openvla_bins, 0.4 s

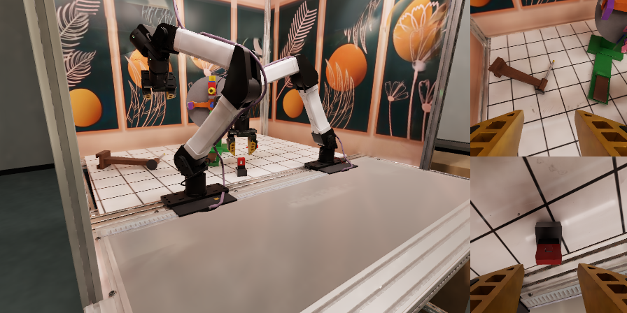R 25 -15 968, 1 96 27, 99 -5 16, 51. L -258 -205 873, -26 41 87, 94 -9 33, 48. Camera 328, 0 -96 -26

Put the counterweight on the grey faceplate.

128 135 131 128 128 128 143 128 128 128 128 128 128 133
